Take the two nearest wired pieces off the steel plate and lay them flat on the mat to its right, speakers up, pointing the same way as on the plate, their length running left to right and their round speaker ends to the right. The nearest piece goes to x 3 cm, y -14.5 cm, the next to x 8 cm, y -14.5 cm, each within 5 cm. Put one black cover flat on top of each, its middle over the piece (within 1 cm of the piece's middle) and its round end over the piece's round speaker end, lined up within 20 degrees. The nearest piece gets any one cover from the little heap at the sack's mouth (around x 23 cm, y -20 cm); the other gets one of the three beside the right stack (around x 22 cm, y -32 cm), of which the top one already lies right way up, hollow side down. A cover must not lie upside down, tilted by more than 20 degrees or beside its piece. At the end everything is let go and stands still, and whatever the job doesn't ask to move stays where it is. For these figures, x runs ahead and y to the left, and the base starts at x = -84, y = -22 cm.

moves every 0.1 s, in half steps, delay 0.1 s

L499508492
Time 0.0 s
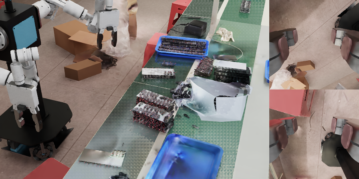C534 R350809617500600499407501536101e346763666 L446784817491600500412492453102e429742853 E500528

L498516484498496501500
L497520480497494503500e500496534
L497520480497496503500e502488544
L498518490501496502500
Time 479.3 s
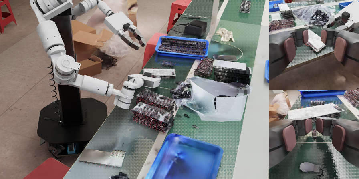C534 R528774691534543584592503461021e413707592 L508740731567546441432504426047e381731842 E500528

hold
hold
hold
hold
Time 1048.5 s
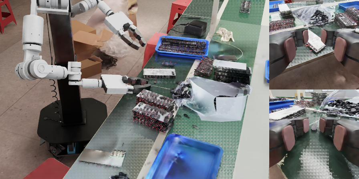C534 R518777676593522528529503404037e368705597 L508739730566546441432504427045e379726843 E500528

hold
hold
hold
hold
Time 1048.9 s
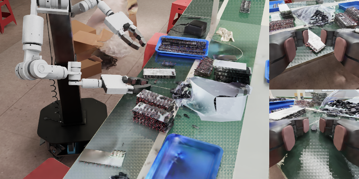C534 R518777676593522528529503404037e368705597 L508739730566546441432504427045e379726843 E500528

hold
hold
hold
hold
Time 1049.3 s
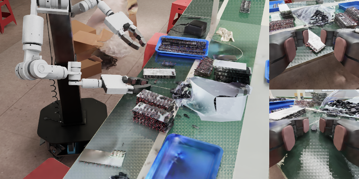C534 R518777676593522528529503404037e368705597 L508739730566546441432504427045e379726843 E500528

hold
hold
hold
hold
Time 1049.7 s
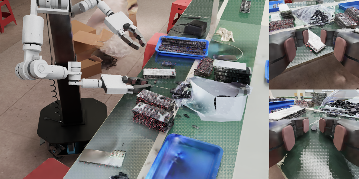C534 R518777676593522528529503404037e368705597 L508739730566546441432504427045e379726843 E500528

hold
hold
hold
hold
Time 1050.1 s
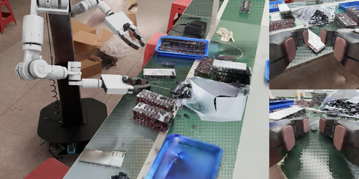C534 R518777676593522528529503404037e368705597 L508739730566546441432504427046e379726843 E500528

hold
hold
hold
hold
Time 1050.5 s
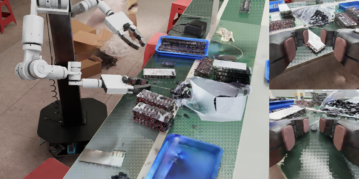C534 R518777676593522528529503404037e368705597 L508739730566546441432504427046e379726843 E500528

hold
hold
hold
hold
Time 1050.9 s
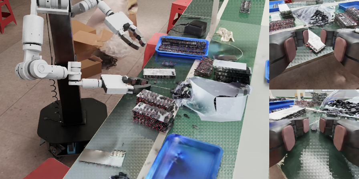C534 R518777676593522528529503404037e368705597 L508739730566546441432504427046e379726843 E500528

hold
hold
hold
hold
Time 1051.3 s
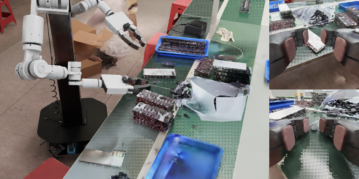C534 R518777676593522528529503404037e368705597 L508739730566546441432504427046e379726843 E500528

hold
hold
hold
hold
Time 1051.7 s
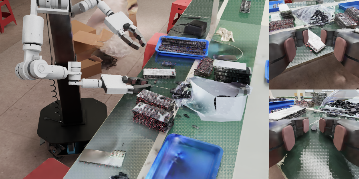C534 R518777676593522528529503404037e368705597 L508739730566546441432504427047e379726843 E500528

hold
hold
hold
hold
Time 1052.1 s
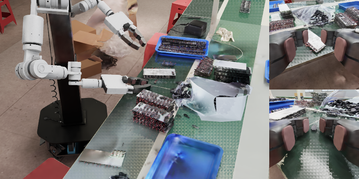C534 R518777676593522528529503404037e368705597 L508739730566546441432504427047e379726843 E500528

hold
hold
hold
hold
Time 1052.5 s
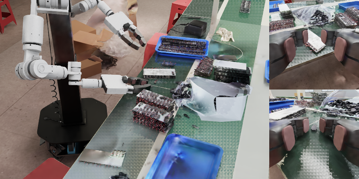C534 R518777676593522528529503404037e368705597 L508739730566546441432504427047e379726843 E500528

hold
hold
hold
hold
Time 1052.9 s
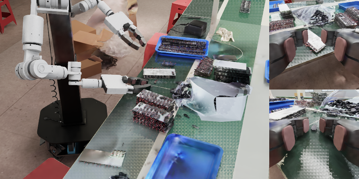C534 R518777676593522528529503404037e368705597 L508739730566546441432504427048e379726843 E500528

hold
hold
hold
hold
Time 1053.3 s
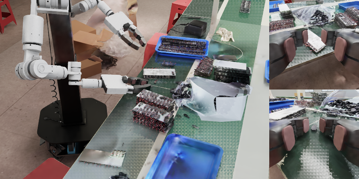C534 R518777676593522528529503404037e368705597 L508739730566546441432504427048e379726843 E500528

hold
hold
hold
hold
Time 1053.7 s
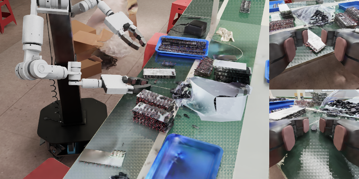C534 R518777676593522528529503404037e368705597 L508739730566546441432504427048e379726843 E500528

hold
hold
hold
hold
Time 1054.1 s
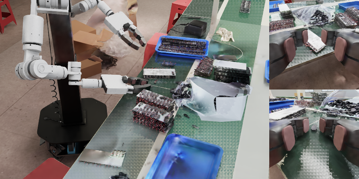C534 R518777676593522528529503404037e368705597 L508739730566546441432504427047e379726843 E500528

hold
hold
hold
hold
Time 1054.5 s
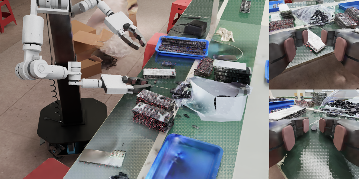C534 R518777676593522528529503404037e368705597 L508739730566546441432504427048e379726843 E500528

hold
hold
hold
hold
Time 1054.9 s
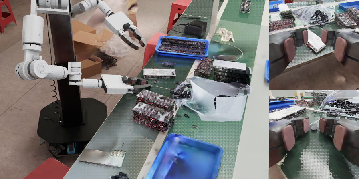C534 R518777676593522528529503404037e368705597 L508739730566546441432504427047e379726843 E500528

hold
hold
hold
hold
